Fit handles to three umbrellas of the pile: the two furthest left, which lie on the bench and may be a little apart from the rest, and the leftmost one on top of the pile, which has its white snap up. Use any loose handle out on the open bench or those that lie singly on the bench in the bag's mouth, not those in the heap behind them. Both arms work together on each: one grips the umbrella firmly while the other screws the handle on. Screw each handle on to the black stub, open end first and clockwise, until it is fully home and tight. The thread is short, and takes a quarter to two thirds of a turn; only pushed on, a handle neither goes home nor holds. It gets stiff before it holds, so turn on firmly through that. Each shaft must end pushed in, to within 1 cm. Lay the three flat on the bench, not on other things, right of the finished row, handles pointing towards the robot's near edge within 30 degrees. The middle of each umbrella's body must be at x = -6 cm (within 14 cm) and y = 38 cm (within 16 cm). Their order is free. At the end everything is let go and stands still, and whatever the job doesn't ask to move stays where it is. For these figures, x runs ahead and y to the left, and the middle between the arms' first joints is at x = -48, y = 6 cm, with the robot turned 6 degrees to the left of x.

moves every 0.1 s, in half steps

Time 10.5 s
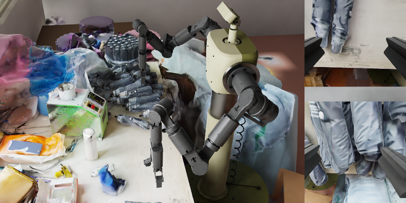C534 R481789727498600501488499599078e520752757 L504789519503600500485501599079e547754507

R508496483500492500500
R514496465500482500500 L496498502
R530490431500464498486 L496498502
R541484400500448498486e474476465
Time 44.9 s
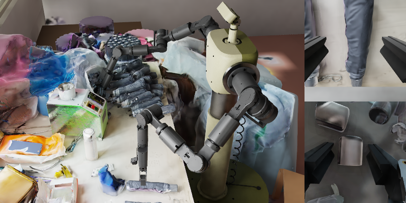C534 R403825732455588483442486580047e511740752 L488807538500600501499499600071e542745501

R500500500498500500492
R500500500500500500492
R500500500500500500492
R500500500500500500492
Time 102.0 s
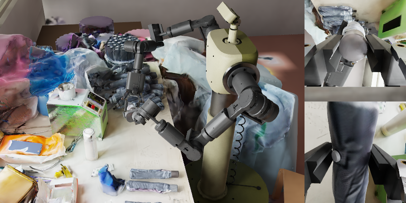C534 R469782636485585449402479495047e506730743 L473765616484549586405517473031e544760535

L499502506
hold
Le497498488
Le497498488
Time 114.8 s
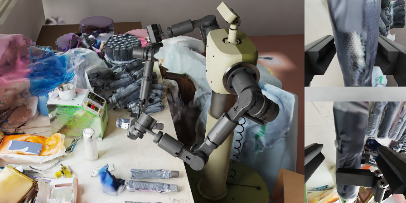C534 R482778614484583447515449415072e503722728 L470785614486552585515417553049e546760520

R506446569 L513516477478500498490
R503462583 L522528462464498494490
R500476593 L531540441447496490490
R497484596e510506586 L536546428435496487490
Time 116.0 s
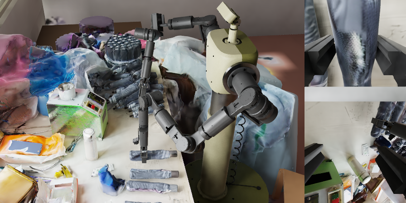C534 R482767645484584448515450415072e505718755 L488818582500600501499499600049e534749533

L500562500
L500544498e522532517
L500526500e520528520
L502514500
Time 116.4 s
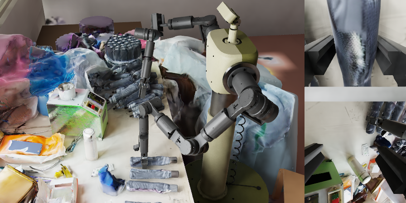C534 R482767645484584448515450415072e505718755 L488827582500600500498500600049e538755535

L500504500
hold
hold
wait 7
L500498500500500500514
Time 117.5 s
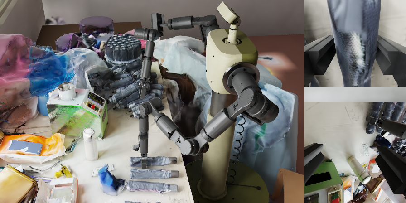C534 R482767645484584448515450415072e505718755 L488827582500600500499500600049e538755535

hold
L500476500500500500519
L500456500500500500512
L500432500500500500506e489484511
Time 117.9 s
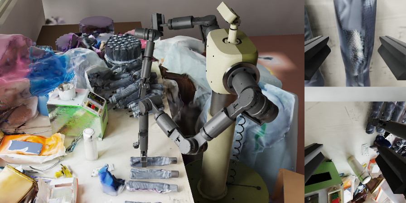C534 R482767645484584448515450415072e505718755 L488820582500600500499500600066e536753535

L500414500e482476514
L498410502
L498410502
L500436500
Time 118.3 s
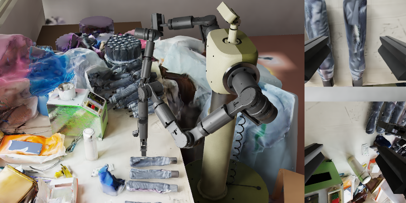C534 R482767645484584448515450415072e505718755 L487802582500600500499500600067e532747538

L500460500
L500482500
L500496500
hold
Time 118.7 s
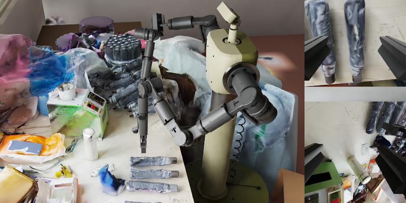C534 R482767645484584448515450415072e505718755 L487798582500600500499500600067e531745538

Le497494492
Le497494492
hold
hold
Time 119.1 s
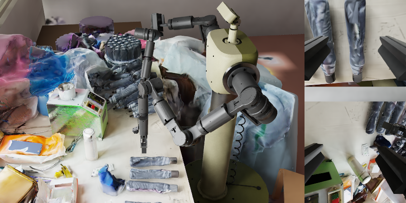C534 R482767645484584448515450415072e505718755 L488798582501600500499500600067e531744538

hold
hold
hold
hold
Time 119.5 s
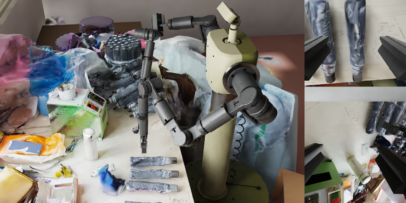C534 R482767645484584448515450415072e505718755 L488798582501600500499500600067e531744538

hold
hold
hold
hold
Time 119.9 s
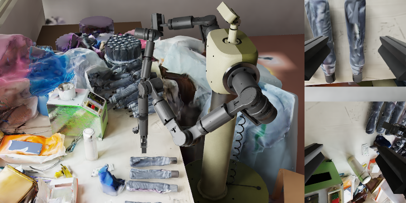C534 R482767645484584448515450415072e505718755 L488798582501600500499500600067e531744538

hold
hold
hold
hold
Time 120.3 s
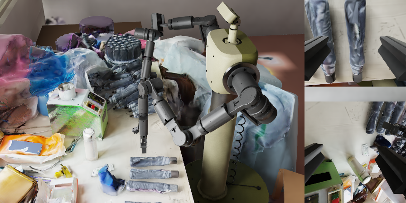C534 R482767645484584448515450415072e505718755 L488798582501600500499500600067e531744538

done
